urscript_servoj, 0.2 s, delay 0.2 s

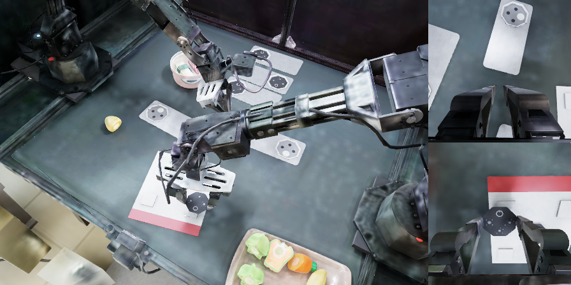R joints 23 23 4 0 62 99, -179 -67 40, 0 -1 -100, -26 97 -1, 46. L joints 8 16 21 0 26 -13, 58 -6 55, 6 -46 -88, -94 -31 10, 10. Camera -434 -263 683, 51 31 -81, 52 -86 0
servoj([0.4041, 0.3958, 0.0764, -0.0046, 1.0853, 1.7276]) # right
rq_move(67) # right
servoj([0.1334, 0.2719, 0.3608, 0.0051, 0.4454, -0.2310]) # left
rq_move(216) # left

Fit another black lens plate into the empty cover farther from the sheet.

servoj([0.2884, 0.2545, 0.2583, -0.0018, 1.0391, 1.6464]) # right
rq_move(86) # right
rq_move(217) # left
